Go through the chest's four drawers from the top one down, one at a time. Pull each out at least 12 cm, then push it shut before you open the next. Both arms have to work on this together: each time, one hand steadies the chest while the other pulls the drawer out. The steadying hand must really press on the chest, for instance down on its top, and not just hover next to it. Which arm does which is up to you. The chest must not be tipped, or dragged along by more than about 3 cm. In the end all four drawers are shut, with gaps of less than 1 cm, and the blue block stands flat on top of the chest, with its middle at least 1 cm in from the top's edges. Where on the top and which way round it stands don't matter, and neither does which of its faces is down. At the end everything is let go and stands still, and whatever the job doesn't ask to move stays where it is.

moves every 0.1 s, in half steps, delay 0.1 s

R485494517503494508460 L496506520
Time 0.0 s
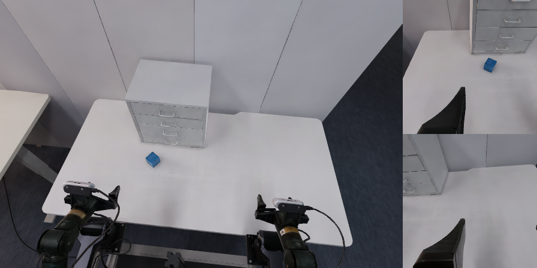C556 R567688309504551586599507492100 L419688320513553584599497487099

R472488532503488516460 L491512543500498504500
R456482554506484526474 L495518565500500506500
R447478566507482534493 L498522578503502508500
R444478573505484538500 L510526581502508506500
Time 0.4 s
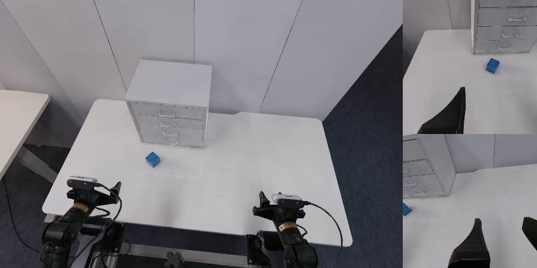C556 R562686315492549587598518499059 L418692328512555583599500486099

R444480575503486542500 L522530580504510506500
R448486578503490542500 L534534574504514504500
R450490580501494542500 L542536569504516502500
R454496582499498540500 L549538564504518500500
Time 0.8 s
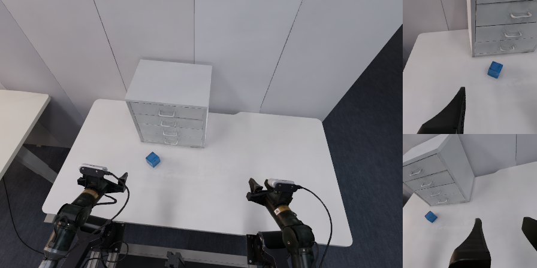C556 R553684327475545586592540506059 L422699340515555582598502480099

R456500582499502538500 L551540560504518498500
R456504580497504536500 L551542558504516498500
R456508580497506534500 L551544556504516498500
R452508576499506532500 L547544559504514496500
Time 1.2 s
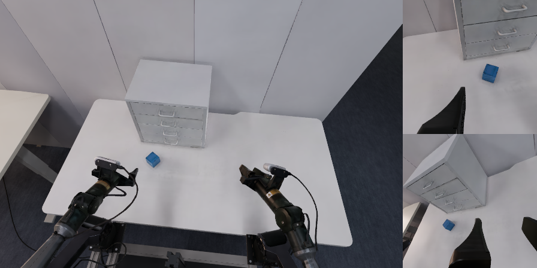C556 R546685339466541585582558504059 L429707349523556580596503471099

R448510574500506530500 L543544561504512498500
R443508569500504528500 L537544565506510498500
R441506567500504526500 L533544568506510500500
R437500563502502526500 L530542570506512500500
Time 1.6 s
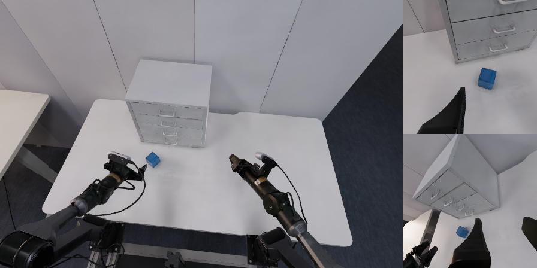C556 R536688350461538584572569502059 L435717359527556578594502466099

R433492561504502526500 L526540572506516502500
R428484558506502528500 L530538574506522500500
R430482552508500521500 L534534570506524496500
R451484538507500515500 L528524550506518496500
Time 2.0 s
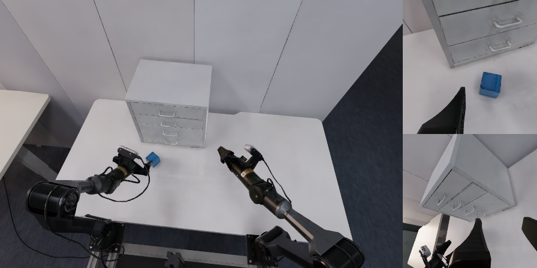C556 R525689359457533584562578501059 L439726370534557575590504456099

R458484533505502516500 L523522538502520494500
R460488531503502514500 L519524533500520496500
R460488529505502512500 L518526531498522496500
R466488527505502512500 L518522525500520496500
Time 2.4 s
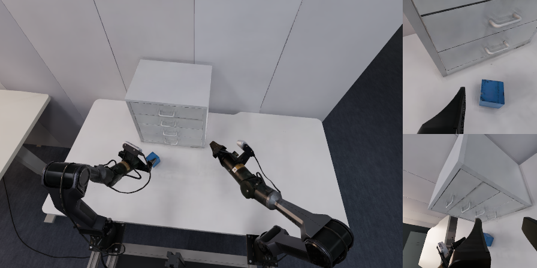C556 R518688363455530584556583501059 L442731375543557570584502447099

R477488520505502510500 L514514519500514496500
R481490518503502508500 L511512515500510496500
R481490516504500506500 L507512511500510496500
R479490516504500506500 L505514512498510498500
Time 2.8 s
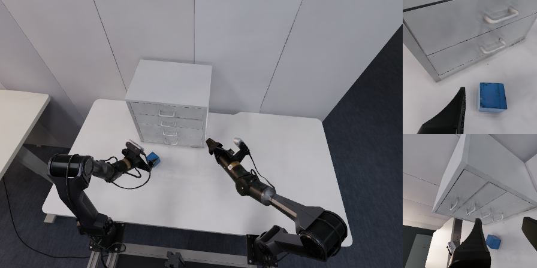C556 R516688365455527585552585500059 L443734377548558566581500441099

R479490516504502506500 L505514510498510498500
R479490514504502506500 L507514509498510498500
R483492513 L505514508500508498500
R489494513 L505506508
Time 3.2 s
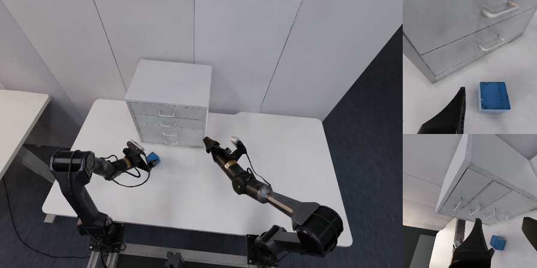C556 R513687367455526585549587500059 L444737377551559562577500437099

R493494509 L505500508
R495494508 L503498508
R496494506 L502498506
R496494506 L502498506
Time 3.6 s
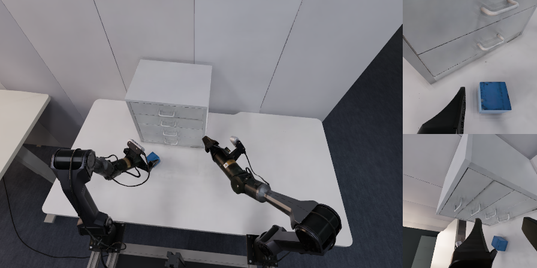C556 R512687367455526585549587500059 L444737378552559562577499436099

R496494506 L502498506
R496494506 L502498504
R498496504
hold
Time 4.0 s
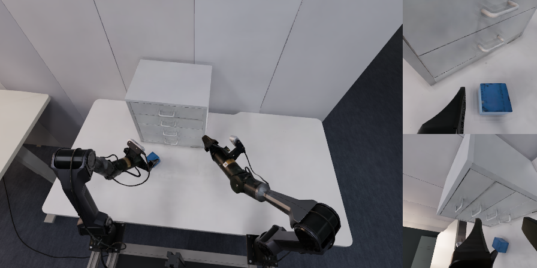C556 R512687368455524586549587501059 L444737378552558562577499436099

hold
hold
L504528506500502500500
L509556509500504500500
L511574511
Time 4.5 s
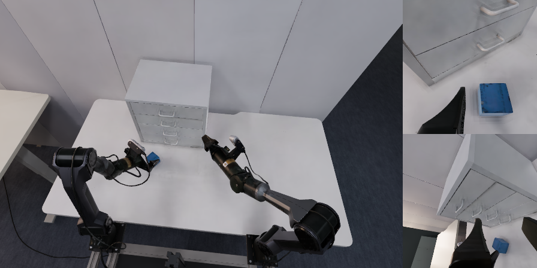C556 R512687368455524586549587501059 L445741378554558561576498434099

L509576513
L507560513
L507544511
L505522508502500500460
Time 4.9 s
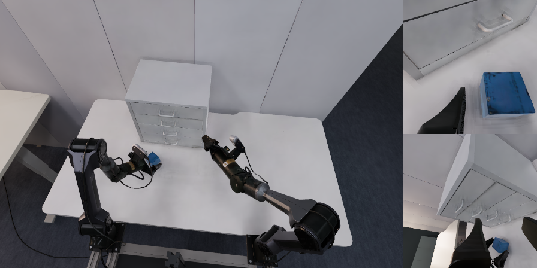C556 R512687368455524586549587501059 L446753380554558561575499434099

L502508504502500500460
L502500502500500500460
L502498500500500500460
L502500500500500500460
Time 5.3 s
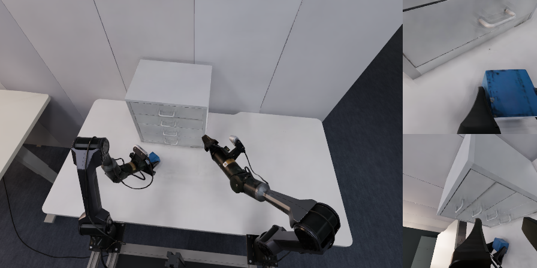C556 R512687368455524586549587501059 L446754381554558561575499434049

L502500500500500500460
L502500500500500500460
L502500500500500500460
L504474502500500504490
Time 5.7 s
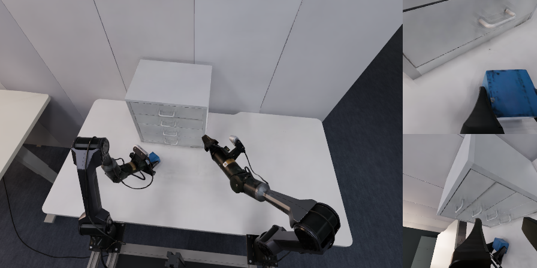C556 R512687368455524586549587501059 L446754381554558561575499434049

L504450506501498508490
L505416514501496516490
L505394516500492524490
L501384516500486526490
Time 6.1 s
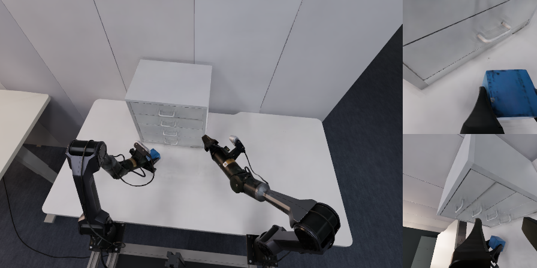C556 R512687368455524586549587501059 L448743382550561561575506434049

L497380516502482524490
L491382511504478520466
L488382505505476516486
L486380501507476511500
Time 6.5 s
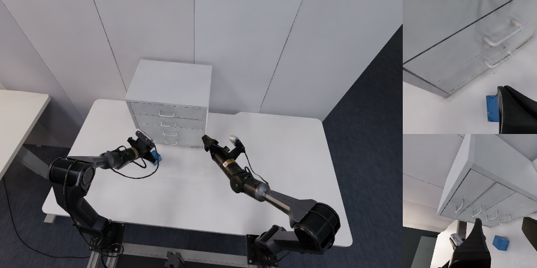C556 R512687368455524586549587501059 L448722385536565567578519440000

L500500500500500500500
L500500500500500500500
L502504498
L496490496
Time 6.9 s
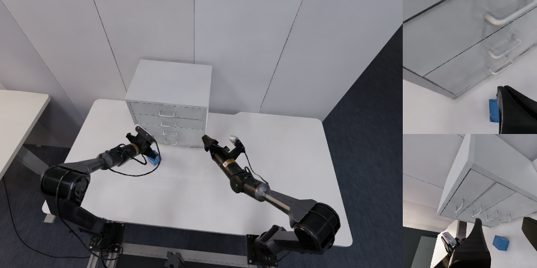C556 R512687368455524586549587501059 L448719386534564569579520442000

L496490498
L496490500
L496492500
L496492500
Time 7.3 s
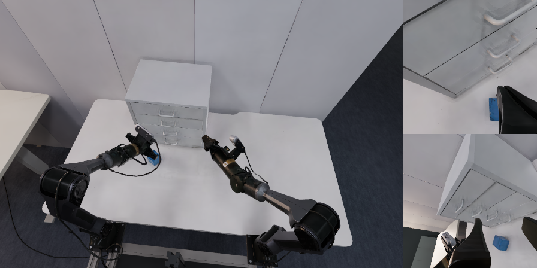C556 R512687368455524586549587501059 L448718385534564569579521442000

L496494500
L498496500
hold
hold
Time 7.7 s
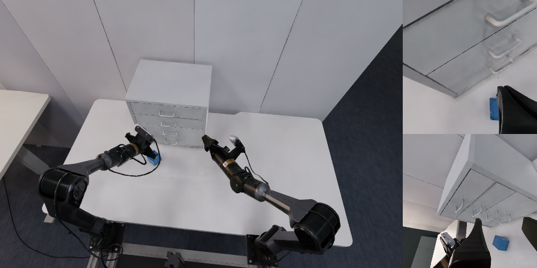C556 R512687368455524586549587501059 L448718385533564569579521443000

hold
L500516498500502494540
L498532496499504488540
L497554490497508482540
L493570485493510483540
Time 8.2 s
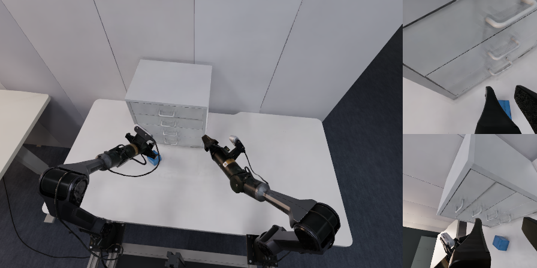C556 R512687368455524586549587501059 L448720385537562569580516442045

L495556484493508487540
L497548484495508486538
L495542486495508484521
L493542485495508484508
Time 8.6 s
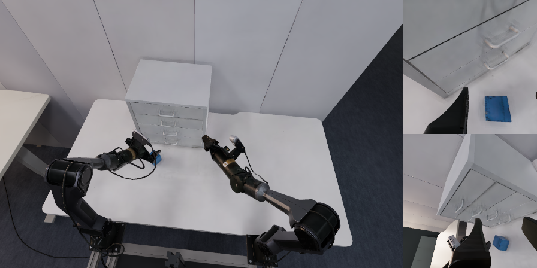C556 R512687368455524586549587501059 L447727384545560567579509439098

L495538484493510487500
L499530484495508490500
L499528486495504492500
L499528488496502494500
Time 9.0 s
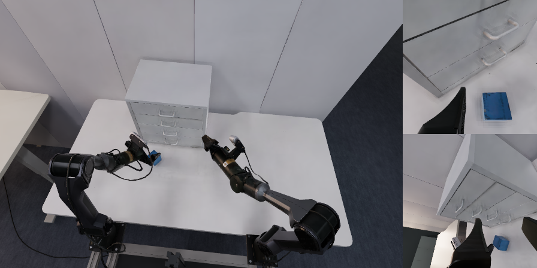C556 R512687368455524586549587501059 L446730383551558564577503436099

L497530488496504494500
L495530490496502496500
L497528490496502496500
L499522488
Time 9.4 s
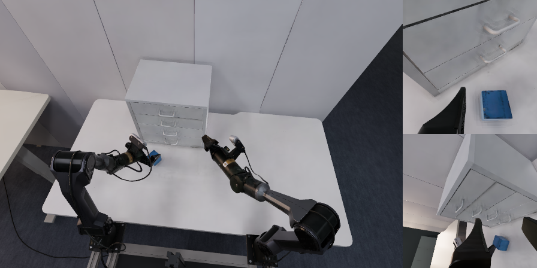C556 R512687368455524586549587501059 L446733383552557563576501435099

L499518490
L497514490
L497514490
L497512490
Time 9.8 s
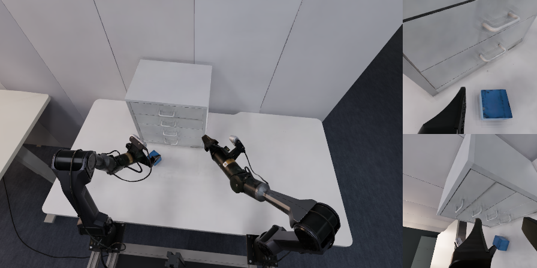C556 R512687368455524586549587501059 L446734382553557563576501435099

L499514490
L500510494
L498506496
hold
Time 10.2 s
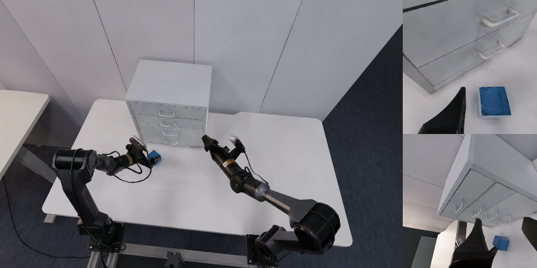C556 R512687368455524586549587501059 L446735381553558562576500435099

hold
hold
hold
L504530504498502500500
L506560506
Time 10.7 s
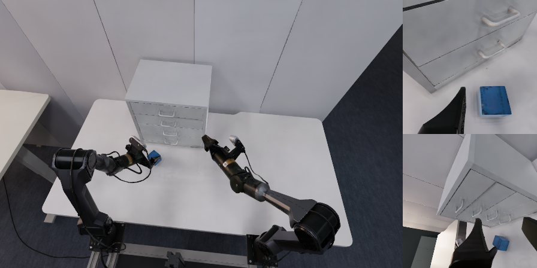C556 R512687368455524586549587501059 L446737381554558561576499435099

L505554508
L505554516504502500500
L508558521
L508552519
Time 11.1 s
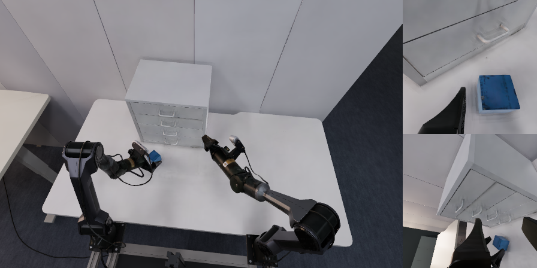C556 R512687368455524586549587501059 L447749381555560559575497434099

L507540517
L507518515504500500460
L507504513504500500460
L505496510504500500460
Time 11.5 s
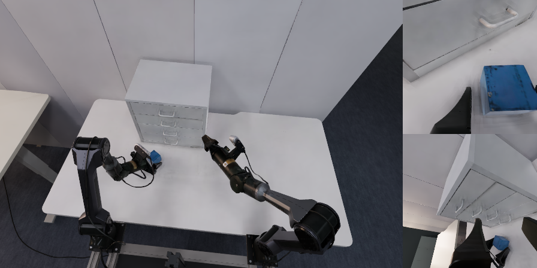C556 R512687368455524586549587501059 L447754382554559559575498434065

L505494508504500498460
L505494508502500498460
L505496508502500500460
L503496508502500500460
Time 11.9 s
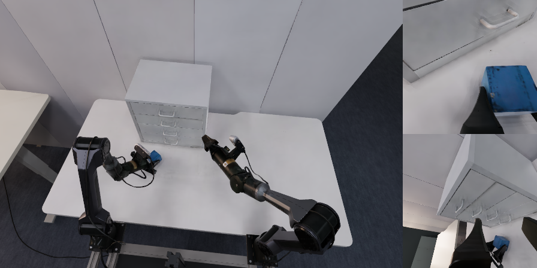C556 R512687368455524586549587501059 L447754382555559560575498434049

L502496504502500500460
L500474504502498502490
L498450506502496502490
L497414510504490504490
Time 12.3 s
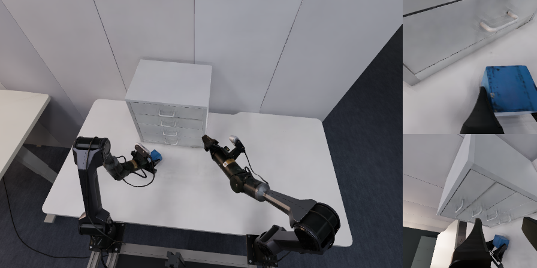C556 R512687368455524586549587501059 L447751384554558561575500434049

L495390510506486506490
L494382504506482506490
L492380503504480506490
L492382499504478504490
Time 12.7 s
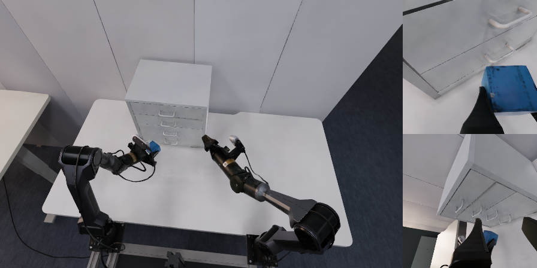C556 R512687368455524586549587501059 L447732386547556568580506440049

L492382495504478502490
L494378494506478500490
L496374496508478497490
L496372496510478495490
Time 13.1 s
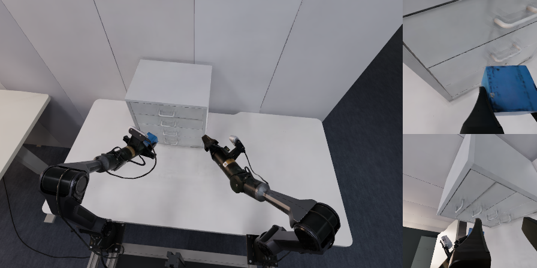C556 R512687368455524586549587501059 L447713386538554575585510449049

L496372496509480493490
L494370498509480493490
L492370501510480495490
L492378505510482497490
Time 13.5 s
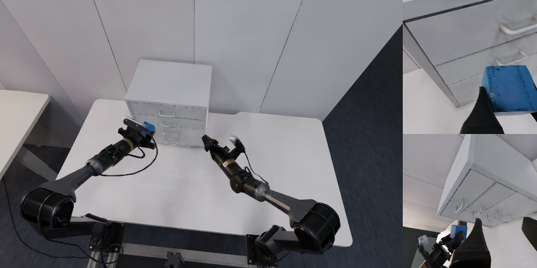C556 R512687368455524586549587501059 L447692386531549581591510459049

L491388509508484497490
L490426505504490498490
L492460499
L496484496
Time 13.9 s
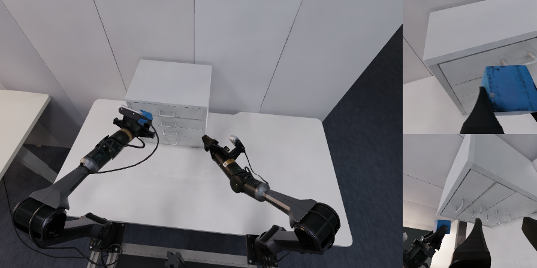C556 R512687368455524586549587501059 L447680388527546585593510465049

L496488496
L498486498
L498486498
L498488498
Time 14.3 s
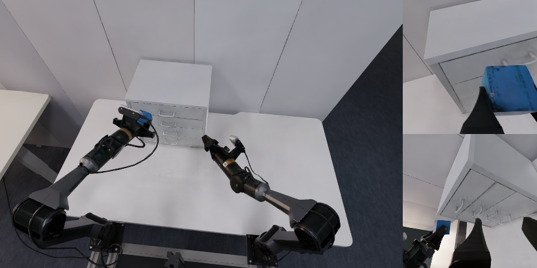C556 R512687368455524586549587501059 L447679388526547584593510465049

L498490498
L498494500
L500498500
hold
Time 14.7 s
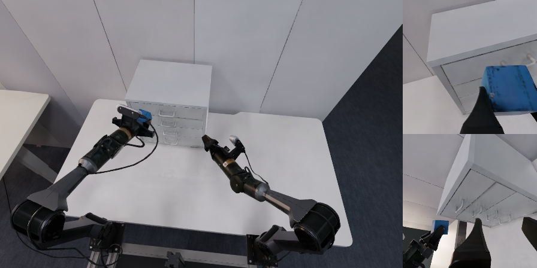C556 R512687368455524586549587501059 L447678388526546585593510465049

hold
hold
R490498505498500504500 L497480492500496500490
R481496512497502508500 L495462486500494500490
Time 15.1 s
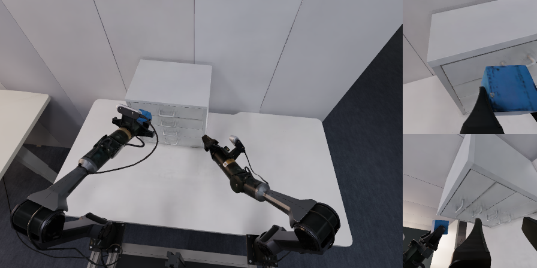C556 R512687368455524586549587501059 L447678387526546585594510466049

R469492518495504514500 L489440491498486498490
R466492521493508517500 L486428497496482496490
R464492523493508519500 L488432521492480497490
R464492521493508517500 L491442541490482497490
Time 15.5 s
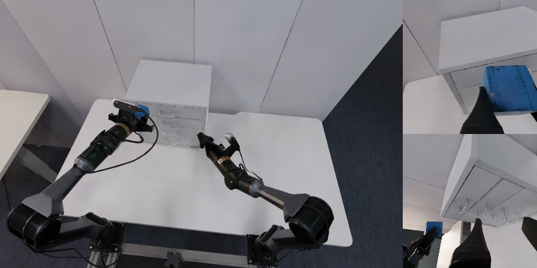C556 R506686371455524586542591497059 L445665387519546587596508474049

R464494521493508515500 L499462560490484497490
R462496521493508515500 L504484572488486499490
R462496521493510515500 L502496580486488499490
R462496521493510515500 L499502584488488499490
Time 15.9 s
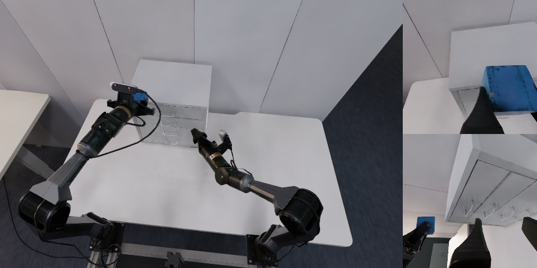C556 R498685375457524587534594492059 L446657398514548586598505482049

R463496519493510515500 L497510587488490499490
R463496519495510514500 L497516587488490497490
R463494519495510514500 L495524587486488497490
R464494521495510514500 L493530587486488497490
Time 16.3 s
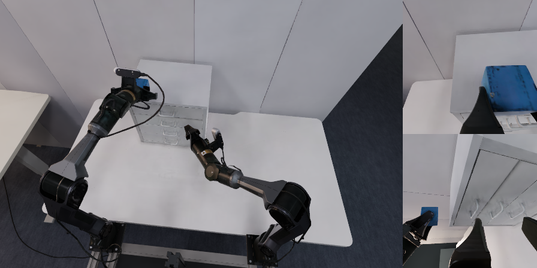C556 R491685378459523588526596487059 L446656412510552585599502487049

R464492521495510514500 L494542573486490497490
R463492519495510514500 L493550559488492497490
R461492517493510517500 L495554537490494499490
R461494517493510517500 L496554520494498498490
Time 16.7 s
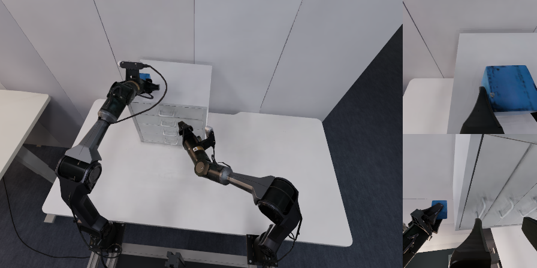C556 R484684382462522590516597483059 L446662422507557582600500492049

R461494517493512517500 L497550510
R461494517491512517500 L495548508
R461496517491510517500 L496536506500498500534
R461498517491510517500 L494522506500498500534
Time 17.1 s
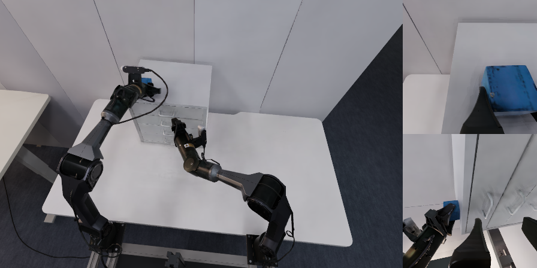C556 R477683385466523591505597478059 L446668423507558581600498492054

R466500521493508515500 L492524503498498502528
R468502525493508513500 L492524503498498502508
R475506538497504508500 L494538502494500502500
R479510544 L494544502492500503500
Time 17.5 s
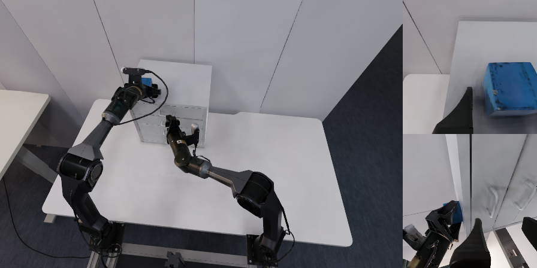C556 R471684389468523592496597474059 L446670423507558581600498493082

R486512545 L494548502492500503500
R492508531 L496542502492500503500
R494506527498498498483 L494538502492500501500
R494506525498498500483 L494542502490498503500
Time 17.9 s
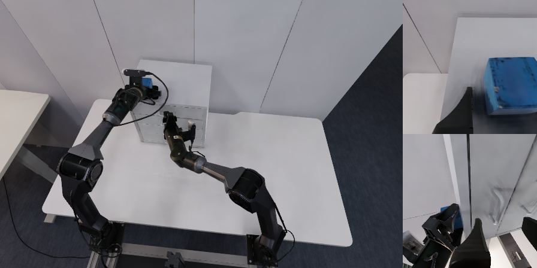C556 R469685395469523592496597475050 L446672423507558581600499492082

R492506523498498500492 L494544502490498503500
R492506521 L492546501490498503500
R493506519 L494548500490498501500
R493504519 L494550500488498501500
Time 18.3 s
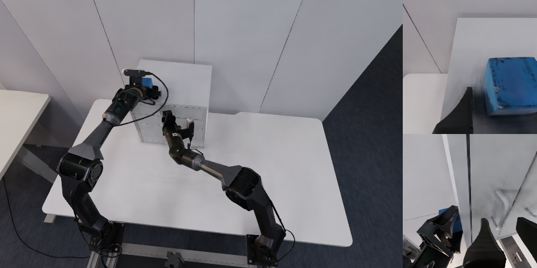C556 R467686398469523592496597475042 L446672423507558581600499492082

R495504518 L492552501488498501500
R495504516 L492552499486498503500
R497502510498498500460 L492552501486498503500
R498500506498498500460 L492552499486498503500
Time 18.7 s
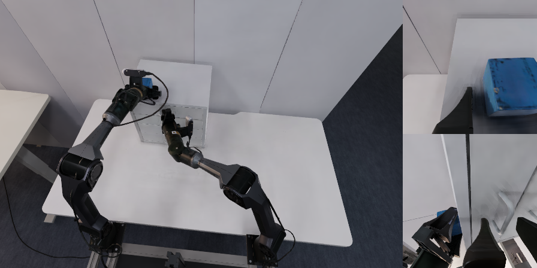C556 R466687401469523592496597475026 L446672423508558581600499492082

R500500504498496500474 L492552499486498503500
R500498504500496500494 L492552499486496503500
R500496502500496500495 L492552499486496503500
R500494502500498500495 L492548499488496501500
R500494502500498500495 L492546499488496501500
R500494502 L492546499488496501500
R500496502 L492546499488496501500
R500496502 L492546499488496501500
R500496502 L492546499488496501500
R500496502 L492546499488496501500
R500496500 L492546499488496501500
R500496502 L492546499488496501500
R500496502 L492546499488496501500
R496498474 L492552499486496501500
